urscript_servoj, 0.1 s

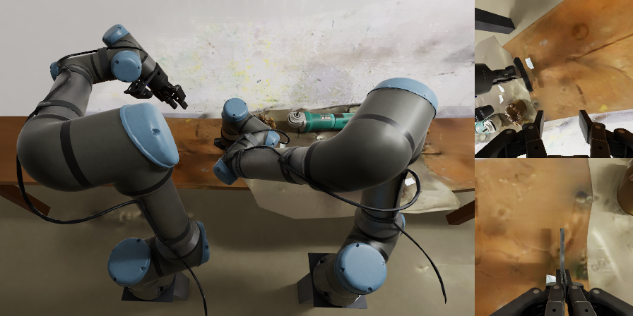R joints -37 -110 -115 -35 86 55, 461 61 41, 18 8 -98, -3 -100 -8, 5. L joints -70 -100 -97 -84 66 -135, 550 247 204, -6 -42 -90, 38 83 -41, 51. Camera -134 1 953, 52 3 -85, 3 -100 -1
servoj([-0.6436, -1.9215, -2.0111, -0.6136, 1.5085, 0.9549]) # right
rq_move(241) # right
servoj([-1.2198, -1.7534, -1.6950, -1.4713, 1.1555, -2.3517]) # left
rq_move(107) # left

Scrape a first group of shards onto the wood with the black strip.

servoj([-0.6509, -1.9147, -2.0103, -0.6194, 1.5103, 0.9387]) # right
rq_move(255) # right
rq_move(108) # left
